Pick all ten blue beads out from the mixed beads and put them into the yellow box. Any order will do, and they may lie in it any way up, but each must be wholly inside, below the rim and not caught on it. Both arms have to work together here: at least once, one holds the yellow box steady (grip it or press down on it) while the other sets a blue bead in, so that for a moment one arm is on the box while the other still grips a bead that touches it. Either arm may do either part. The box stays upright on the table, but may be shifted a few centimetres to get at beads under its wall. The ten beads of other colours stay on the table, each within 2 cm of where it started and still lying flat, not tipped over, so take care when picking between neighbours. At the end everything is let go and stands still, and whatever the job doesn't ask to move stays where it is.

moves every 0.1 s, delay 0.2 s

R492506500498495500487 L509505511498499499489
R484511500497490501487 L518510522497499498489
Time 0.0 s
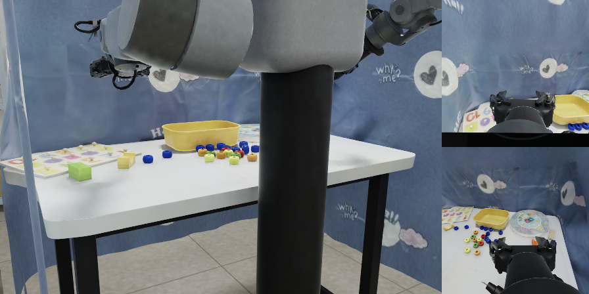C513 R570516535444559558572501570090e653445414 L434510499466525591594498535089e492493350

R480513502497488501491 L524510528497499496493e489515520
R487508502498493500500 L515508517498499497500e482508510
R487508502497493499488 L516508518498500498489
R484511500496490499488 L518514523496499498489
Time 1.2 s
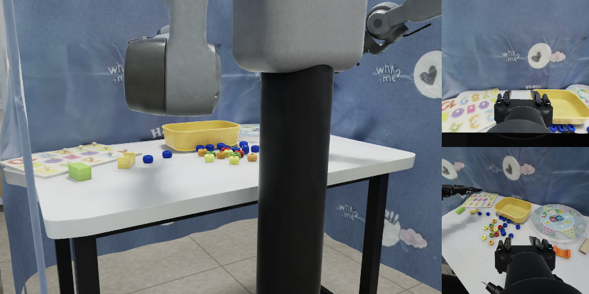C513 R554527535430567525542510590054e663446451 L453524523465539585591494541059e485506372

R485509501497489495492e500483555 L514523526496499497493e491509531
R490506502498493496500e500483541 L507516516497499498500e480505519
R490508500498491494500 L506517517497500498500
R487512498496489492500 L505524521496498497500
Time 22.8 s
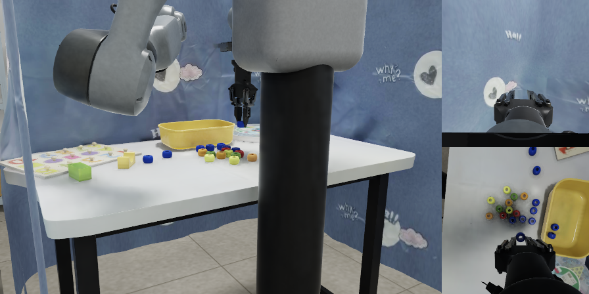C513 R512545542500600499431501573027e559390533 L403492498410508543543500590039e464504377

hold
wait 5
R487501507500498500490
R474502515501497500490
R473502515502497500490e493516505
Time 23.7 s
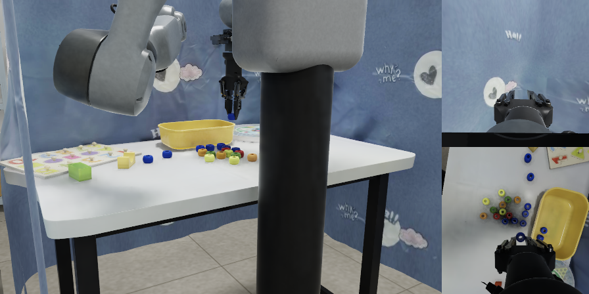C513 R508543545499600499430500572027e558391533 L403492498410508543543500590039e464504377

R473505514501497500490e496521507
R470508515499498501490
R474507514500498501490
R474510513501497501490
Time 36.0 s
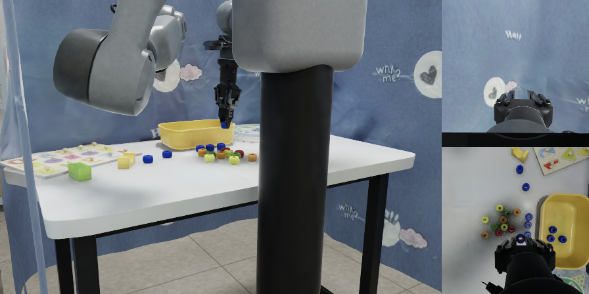C513 R499545536492600496450499587026e564399538 L403492498410509543543500590039e464504377

R500500502
hold
R499500502
R499500502
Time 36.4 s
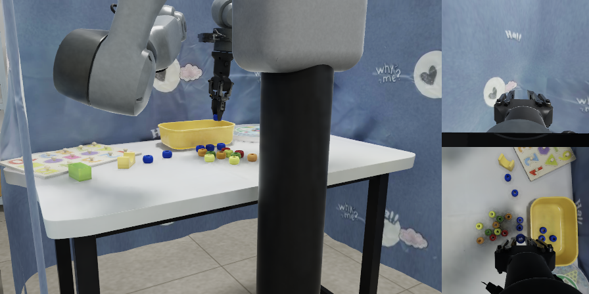C513 R497543538490599497452498588026e564397537 L403492498410509543543500590039e464504377

hold
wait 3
R488501509500498500490
R476503518500496501490
R471505523501496501490
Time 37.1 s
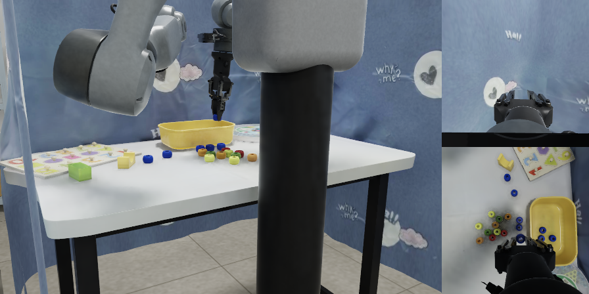C513 R495543540490599497452498587026e561398537 L403492498410509543543500590039e464504377

R472510521500496500490
R472513520500496500490
R473514520500496500490
R477522515499496501490
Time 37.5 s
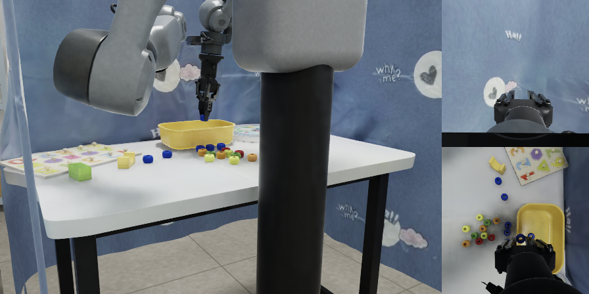C513 R484546549489599497447497584026e553403536 L403492498410509543543500590039e464504377

R481529513500495501490
R489527507500496499490e493534503
R494524501499497499490e500531504
R495524496498499501490
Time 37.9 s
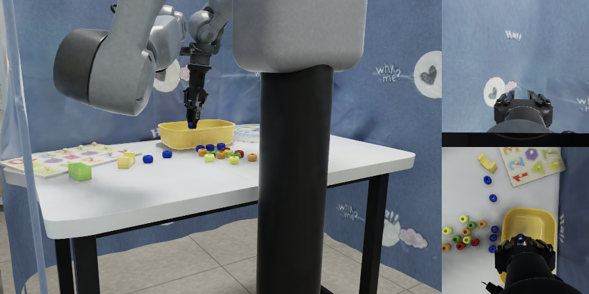C513 R476554556489599497440496580026e546413536 L403492498410509543543500590039e464504377

R500524497
R499522497
R499514498500499500516e504519502
R500508498500499500516e508515504
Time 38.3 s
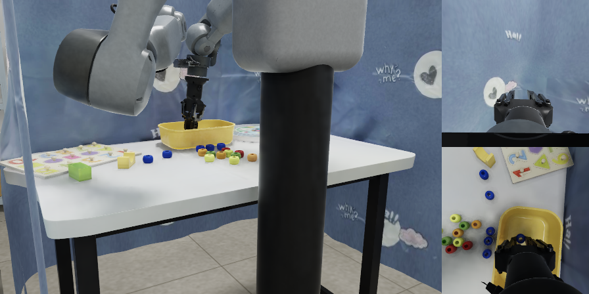C513 R474562555488599495440497580026e546421537 L403492498410509543543500590039e464504377

R506482499500503500512
R513458502502505499500
R520455503505506499500
R528466502507507498500
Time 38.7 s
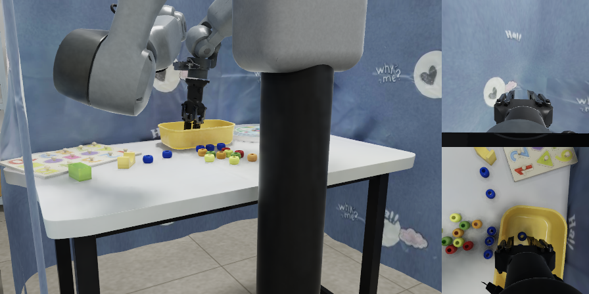C513 R476560554490599496441497581041e549422538 L403492498410509543543500590039e464504377

R535474497506507498500
R535473498506507498500
R521483498503504499500e514478498
R506494497e501488497
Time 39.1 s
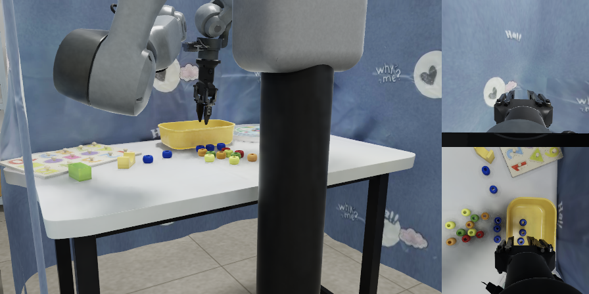C513 R490545556493599509450489586041e559409539 L403492498410509543543500590039e464504377

R502499500
hold
hold
hold
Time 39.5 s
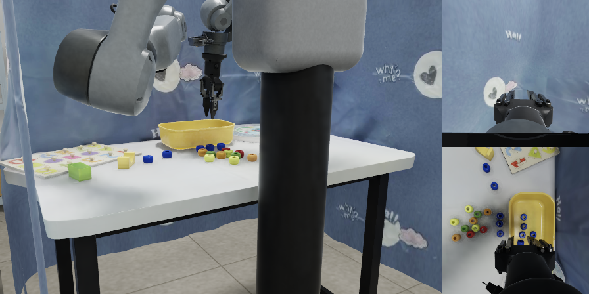C513 R491544555493599509451489586041e563405539 L403492498410509543543500590039e464504377

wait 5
R510502488500507502500
R519504477499513505500
R518505478498509504500e517497502
R518508480498510503500e512496500
R520509480500513504500
R518510481498509503500
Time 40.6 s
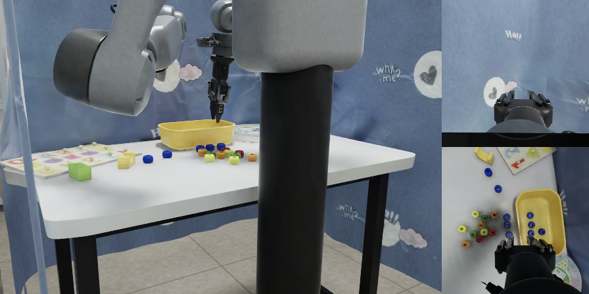C513 R496545548489599510464487593041e569405540 L403492498410509543543500590039e464504377

R514518485497510503500e505505502
R508523490498515506500e498509502
R507531493498512503500
R502535498498509502500
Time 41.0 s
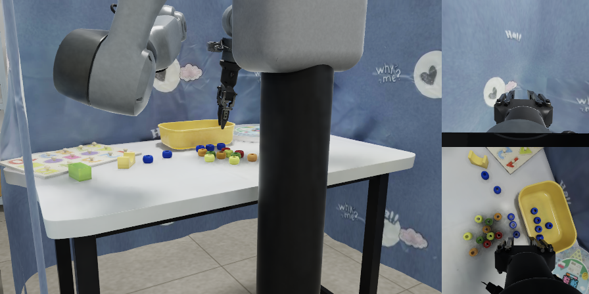C513 R501551542483598511485487598041e573409541 L403492498410509543543500590039e464504377

R497530503499505501500
R497525502e475508498
R496516502e474498497
R500510504
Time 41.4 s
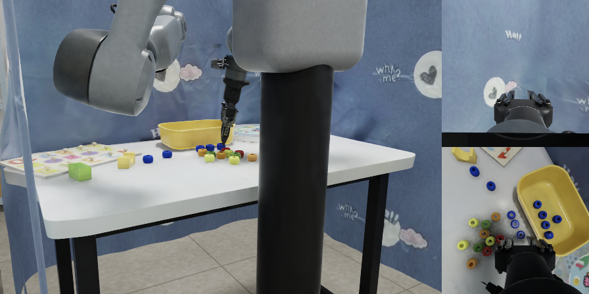C513 R500563541481598509494490599041e570416542 L403492498410509543543500590039e464504377

R499504503501500500491
R500502502501500500491
R501501501500500500471e490494498
R501501500500500500476e488493497
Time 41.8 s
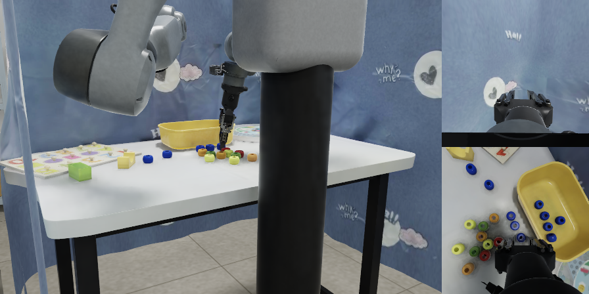C513 R500566542482598510493488599033e564415541 L403492498410509543543500590039e464504377

R498479504501501500483
R495459504500502500483
R492444507499506503483
R493441508498509505490
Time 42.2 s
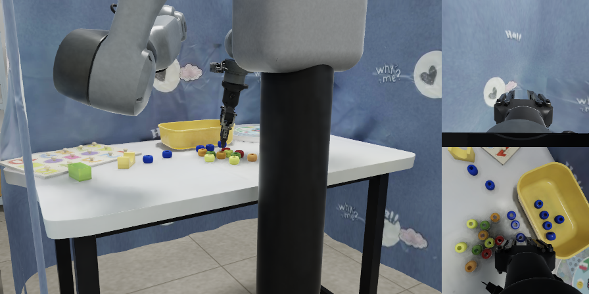C513 R500561541482598510494489599027e564411541 L403492498410509543543500590039e464504377

R496464506499506503490e511471493
R498487504e498485495
hold
hold
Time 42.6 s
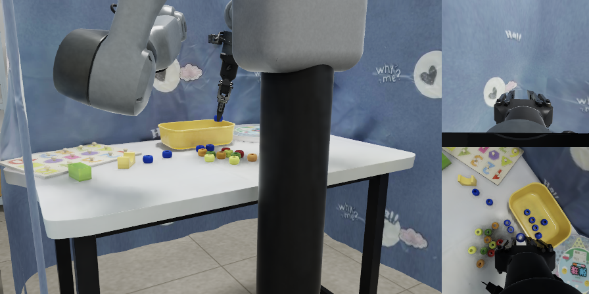C513 R498544543479597510503491600027e570398539 L403492498410509543543500590039e464504377

hold
hold
hold
hold
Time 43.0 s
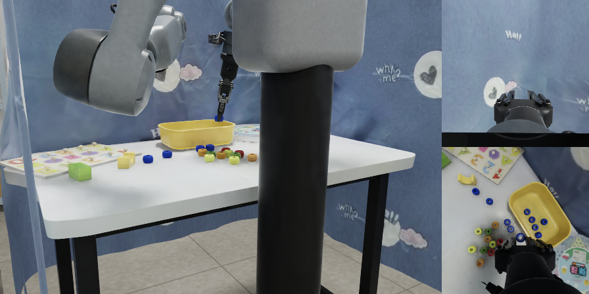C513 R498544543479597510503491600027e570398538 L403492498410509543543500590039e464504377

hold
R491502512
R482503524500501500490
R477503533500502500490
R483502522e478500496
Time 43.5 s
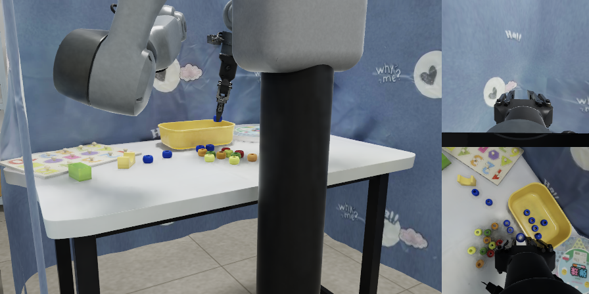C513 R495545547480597509504492600027e567398538 L403492498410509543543500590039e464504377

R484506522501502500490e476502496
R482509526
R479511530500502499490
R486508521
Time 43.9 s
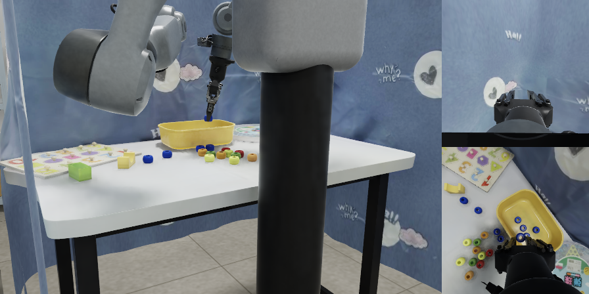C513 R489546555479597509506492600027e560400537 L403492498410509543543500590039e464504377

R486514518
R485522518500501500490
R486524517
R490523509500502499490
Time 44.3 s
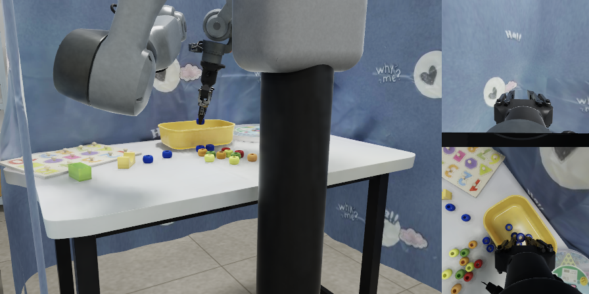C513 R482552565480598509508493599027e553407537 L403492498410509543543500590039e464504377

R494524504
R496524501
R497522502
R498514502500500500515
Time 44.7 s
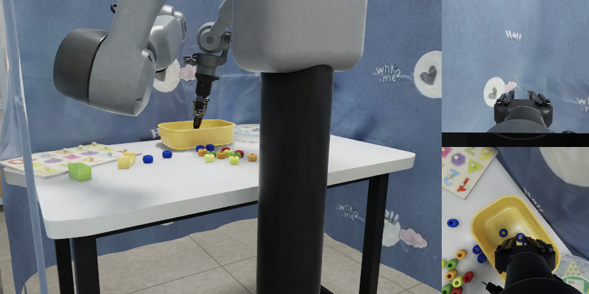C513 R479561568481598509509493599027e548416537 L403492498410509543543500590039e464504377

R499507501500500500515
R506481497500502499512
R513458494499504498500
R523451488499507497500
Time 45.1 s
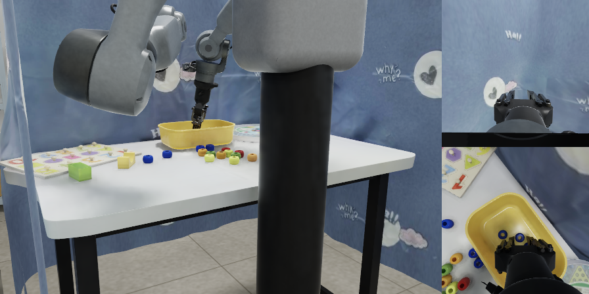C513 R479564567482598509510493599039e547418537 L403492498410509543543500590039e464504377

R532458482499510497500
R538464473498510496500
R539464474498510496500
R521477485499505498500e511472493
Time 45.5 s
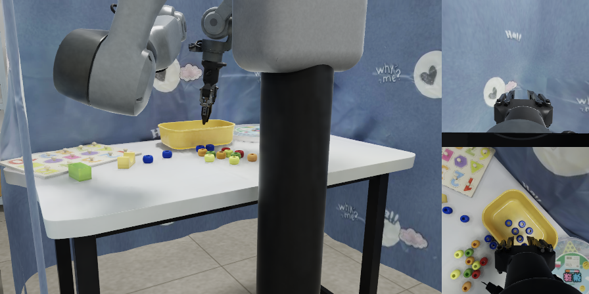C513 R492546559489599508523494597041e556402537 L403492498410509543543500590039e464504377

R506491497e499486495
R501499502
hold
hold
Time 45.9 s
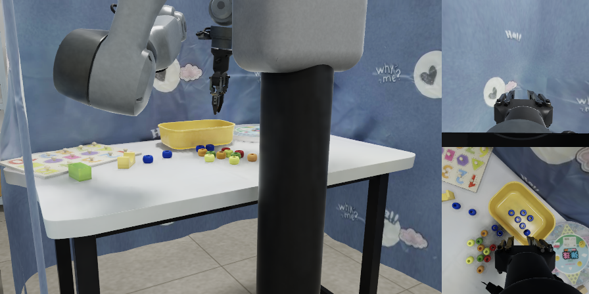C513 R497540555491599508527495596041e560394535 L403492498410509543543500590039e464504377

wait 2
R498503486
R495505471
R494506467
R494511469e484501496
R494516469e482507497
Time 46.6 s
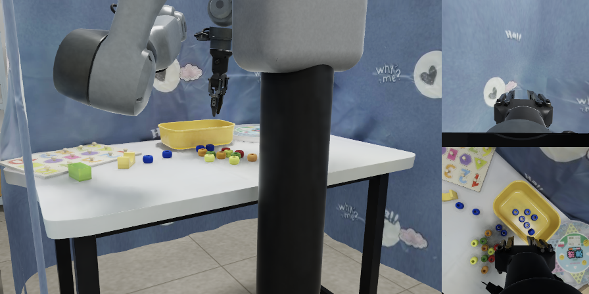C513 R495541547491599508527494596041e557394535 L403492498410509543543500590039e464504377

R497516472
R497522478
R495530483
R498523488e497525506
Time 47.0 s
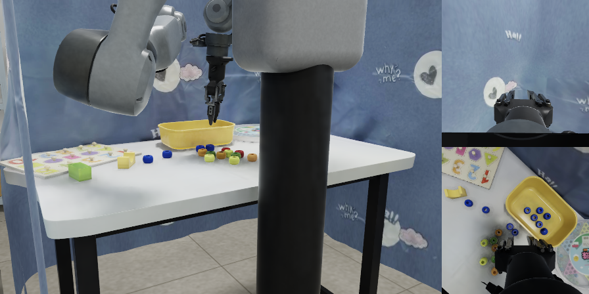C513 R493548538491599509527494596041e552398535 L403492498410509543543500590039e464504377

R499523496e501527508
R497529502
R499530502
R499525500
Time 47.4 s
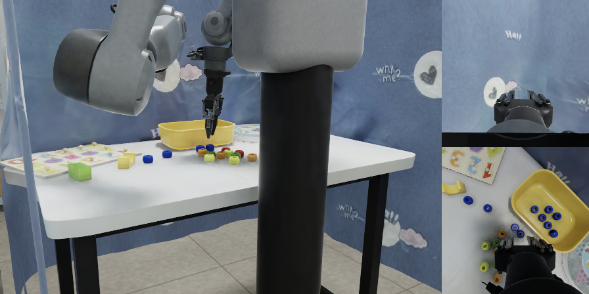C513 R492559536491599508527494596041e550407536 L403492498410509543543500590039e464504377

R499516501e503520504
R500510500e507516505
R500505500500501500490
R500502501500501500490
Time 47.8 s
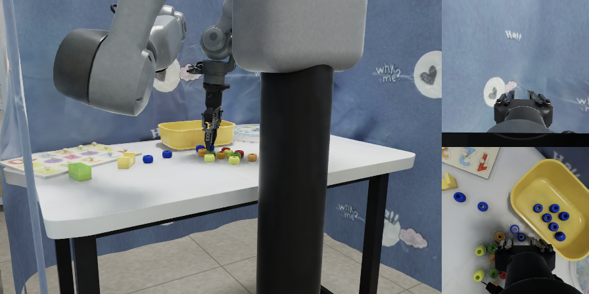C513 R492565536491599508526494596041e549414537 L403492498410509543543500590039e464504377

R500501501500500500471
R500501501500500500476
R499480504500500501483
R498459506501500503483
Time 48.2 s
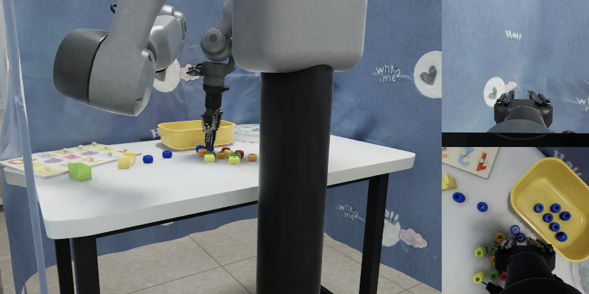C513 R491566536491599508527495596027e551414538 L403492498410509543543500590039e464504377

R494443508503498507483e533461502
R495441507504497510490
R497464504503499507490
R500487503
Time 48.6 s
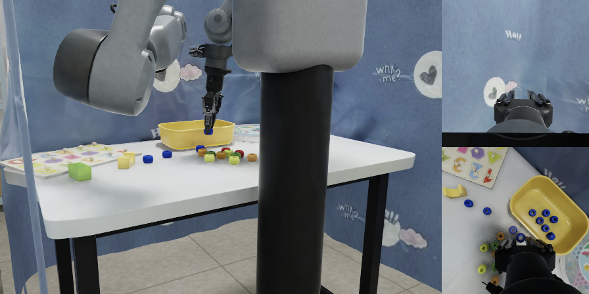C513 R490551538485598510525494597027e557406538 L403492498410509543543500590039e464504377

hold
hold
hold
R491501512
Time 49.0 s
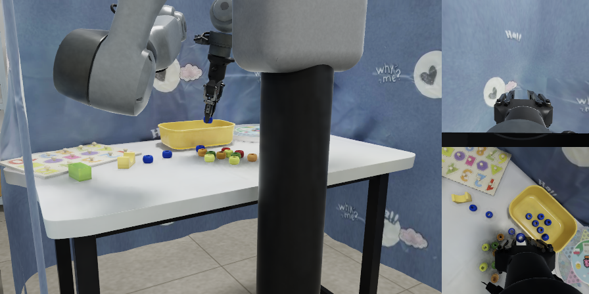C513 R490545538481597512525493597027e562402538 L403492498410509543543500590039e464504377

R482502524500500502490
R477503532
R487503520
R486506519501499501490
R482510523501499501490e483508498
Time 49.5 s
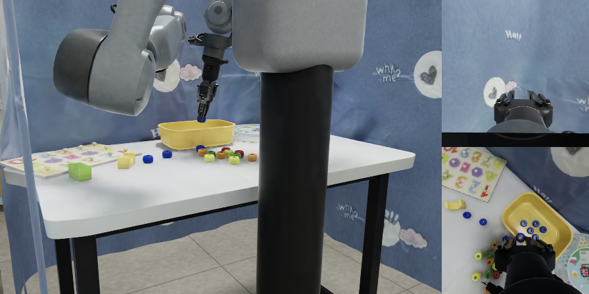C513 R484545548479597512526493596027e560404538 L403492498410509543543500590039e464504377

R480512529501500501490e481511498
R487508519
R490514516501500501490
R486522517501499502490
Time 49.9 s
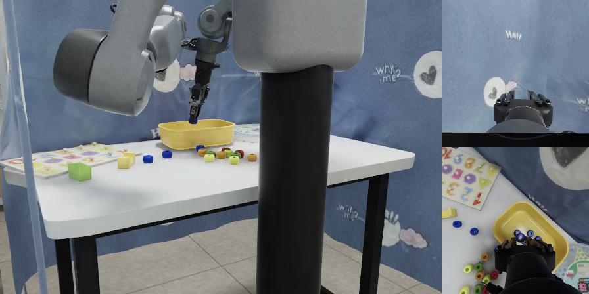C513 R477548556477596513525493597027e555407538 L403492498410509543543500590039e464504377

R488523516
R492523508
R493524504501500501490
R495524502
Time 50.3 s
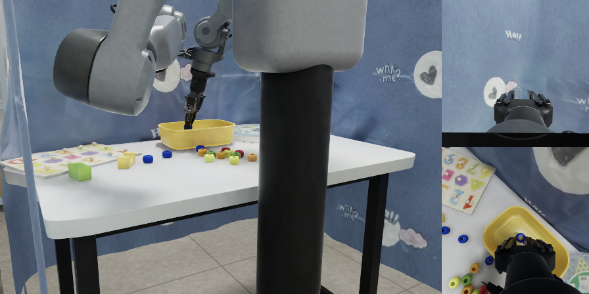C513 R472556563475596514524493597027e551415538 L403492498410509543543500590039e464504377

R497522501
R497513501500499500515
R498507500500499500515e502511501
R508482496500500499512e514488504
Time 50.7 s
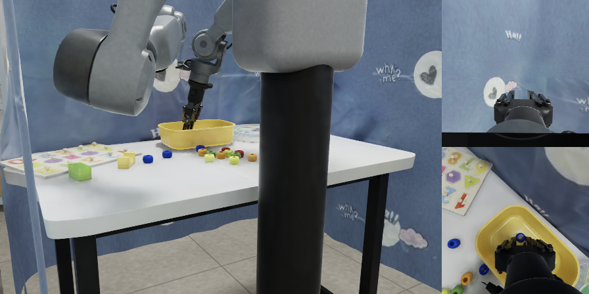C513 R470564563474595514524492597028e549420538 L403492498410509543543500590039e464504377

R517460491499500498500
R526453486498498498500
R534459483498498497500
R541465479498498496500
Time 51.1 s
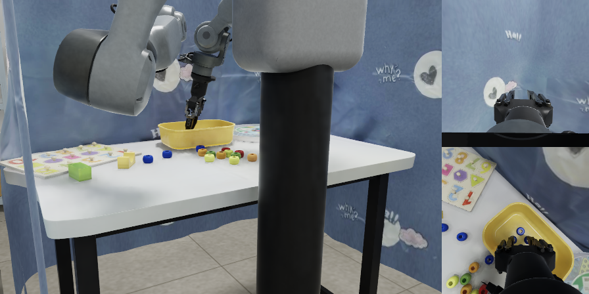C513 R475555560476596513522493597041e554414539 L403492498410509543543500590039e464504377

R541465479498498496500
R525478488e512470494
R508491498e499484495
hold
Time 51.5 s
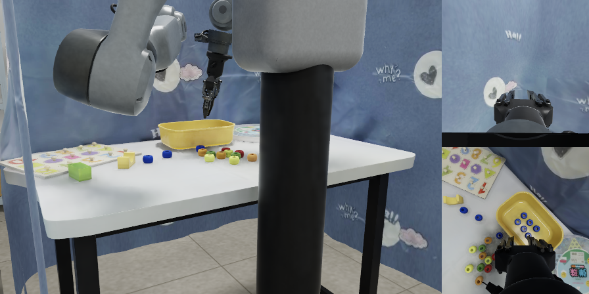C513 R490541552480598509520495598041e565400538 L403492498410509543543500590039e464504377

hold
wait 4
R498503485501496500500
R496506471502493499500
R497506469501493499500
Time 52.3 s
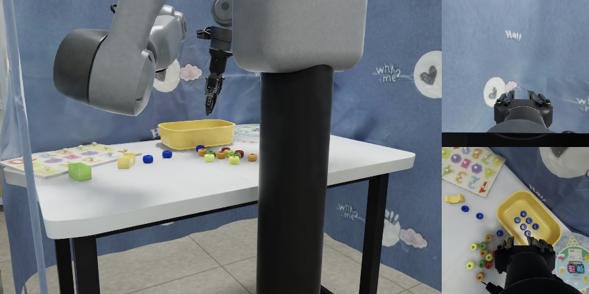C513 R490540550480598510518494598041e563397537 L403492498410509543543500590039e464504377

R496510470501493499500e482499496
R496516470502492499500e479504496
R498516472501493499500
R498523479501492499500
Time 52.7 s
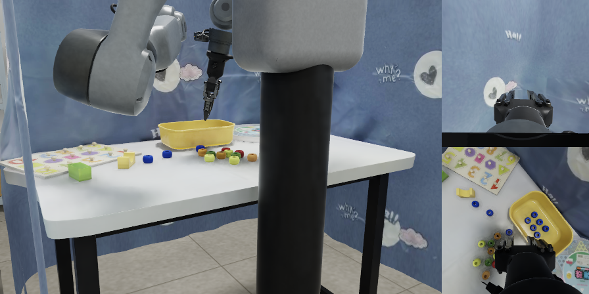C513 R488544539480597511507491599041e558398536 L403492498410509543543500590039e464504377

R495530485502491498500
R498522490501494498500
R497522498500496499500e497524505
R495529505501496500500e498532506
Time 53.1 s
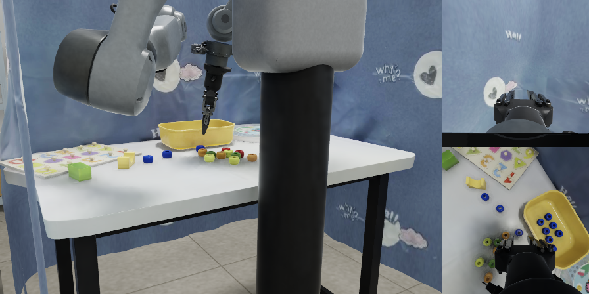C513 R487553531481598510497489599041e552404536 L403492498410509543543500590039e464504377

R496531502
R497525500
R497516501
R498511502e503515503
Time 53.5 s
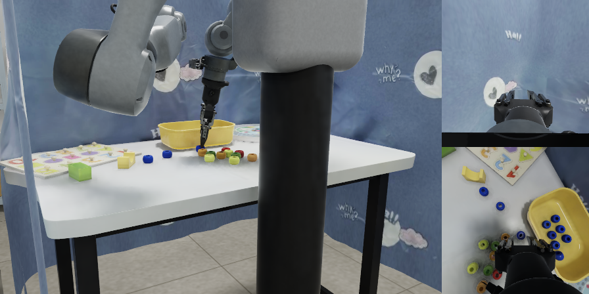C513 R485563533480598510493489599041e550413537 L403492498410509543543500590039e464504377

R499505502500500500491e506512504
R500502501500501500491
R500501502500501500471
R500501501500500500475
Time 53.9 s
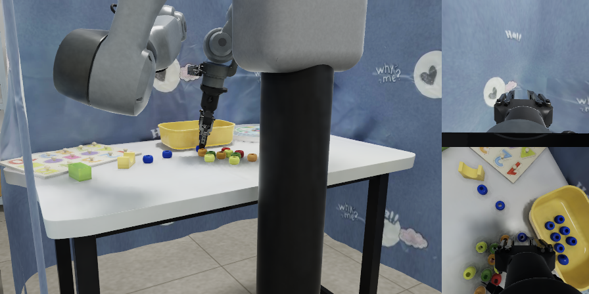C513 R485566533481598510493489599034e550416538 L403492498410509543543500590039e464504377

R498480503499498500483
R495459504498497500483
R491444508497492503483
R492441508495488504490
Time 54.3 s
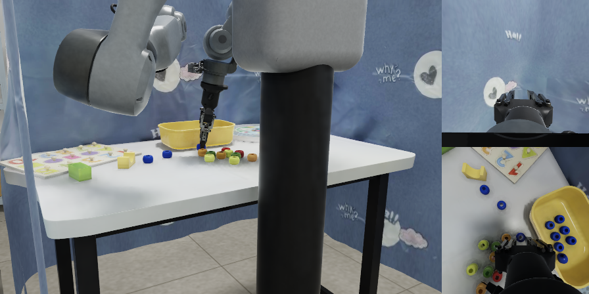C513 R485561532482598507491491599027e552413538 L403492498410509543543500590039e464504377

R498464509497494502490
R499486509
R502499501
R502500501
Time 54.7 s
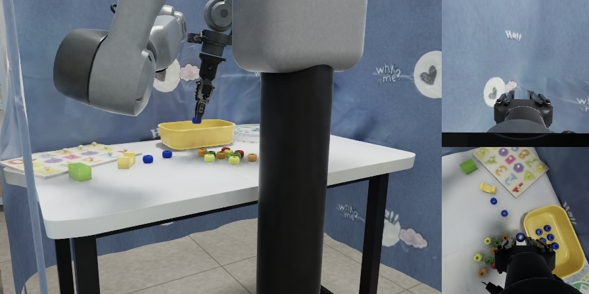C513 R482544534477597500480496598027e558400537 L403492498410509543543500590039e464504377

hold
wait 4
R491502512500498501490
R482505524499497501490
R483505525
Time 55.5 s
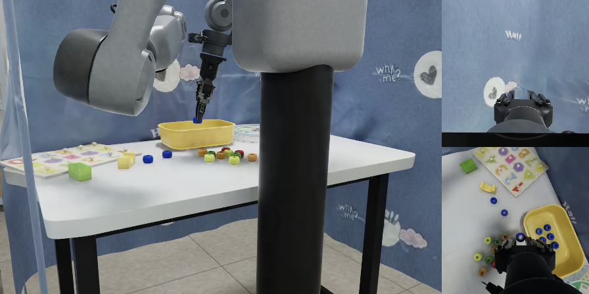C513 R482544535478597499480496598027e558400537 L403492498410509543543500590039e464504377

R483509523500498501490
R481514523499497501490
R484513521
R486519515499498501490
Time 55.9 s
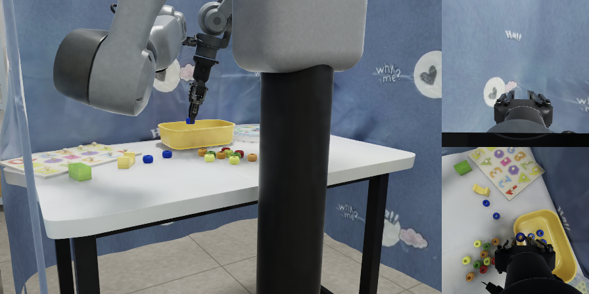C513 R476547544477597497476497597027e554404537 L403492498410509543543500590039e464504377

R484527511498496501490
R489530507
R491528500499498500490e495531502
R493524496e500529503
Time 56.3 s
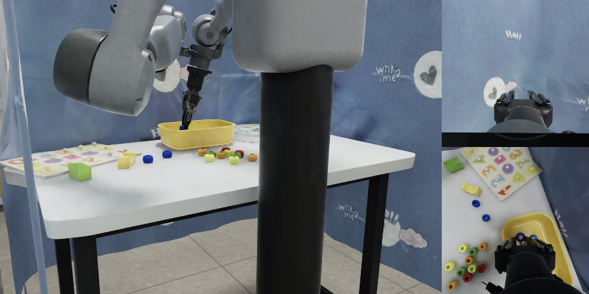C513 R470556551476597495473498596027e548414537 L403492498410509543543500590039e464504377

R494521497
R496513498500501501515
R496506498500500501515
R501480497498496502512
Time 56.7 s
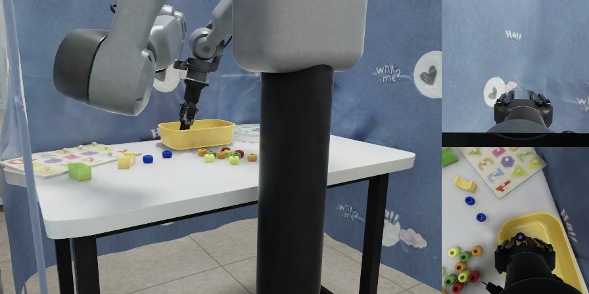C513 R468564551476597494472499596029e548420537 L403492498410509543543500590039e464504377

R507458497497493503500
R504449489498490507500e535468508
R500452474497486509500e536474507
R498473476496492506500
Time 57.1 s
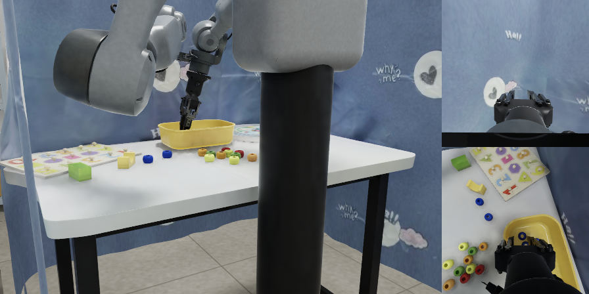C513 R470554548474596489464500593041e551416538 L403492498410509543543500590039e464504377

R498490495
hold
hold
hold
